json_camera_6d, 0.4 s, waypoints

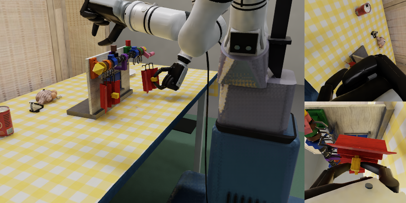R 7 -93 1096, -97 7 -23, -2 94 35, 15, tips -7 81 131, -5 120 138, -14 89 85, -32 88 81, -51 93 79. L -140 -159 671, -46 62 63, -49 -77 40, 26, tips 13 71 133, 16 120 140, 20 86 84, 37 87 77, 55 94 72. Camera 391, 0 -93 -35
{"right": {"position": [0.007, -0.093, 1.096], "rotation": [-0.239, -0.339, 0.910, -0.017, 0.938, 0.345], "gripper": 0.015, "thumb": [-0.007, 0.081, 0.131], "index": [-0.005, 0.120, 0.138], "middle": [-0.014, 0.089, 0.085], "ring": [-0.032, 0.088, 0.081], "little": [-0.051, 0.093, 0.079]}, "left": {"position": [-0.140, -0.159, 0.671], "rotation": [-0.739, 0.123, -0.662, -0.491, -0.772, 0.404], "gripper": 0.026, "thumb": [0.013, 0.071, 0.133], "index": [0.016, 0.120, 0.140], "middle": [0.020, 0.086, 0.084], "ring": [0.037, 0.087, 0.077], "little": [0.055, 0.094, 0.072]}}

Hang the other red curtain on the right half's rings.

{"right": {"position": [-0.008, -0.105, 1.097], "rotation": [-0.362, -0.416, 0.835, -0.136, 0.909, 0.394], "gripper": 0.000, "thumb": [-0.007, 0.080, 0.131], "index": [-0.005, 0.120, 0.138], "middle": [-0.014, 0.089, 0.085], "ring": [-0.032, 0.088, 0.081], "little": [-0.051, 0.093, 0.079]}, "left": {"position": [-0.140, -0.158, 0.671], "rotation": [-0.739, 0.123, -0.662, -0.491, -0.772, 0.404], "gripper": 0.031, "thumb": [0.013, 0.072, 0.133], "index": [0.016, 0.120, 0.140], "middle": [0.020, 0.086, 0.084], "ring": [0.037, 0.087, 0.077], "little": [0.056, 0.094, 0.073]}}
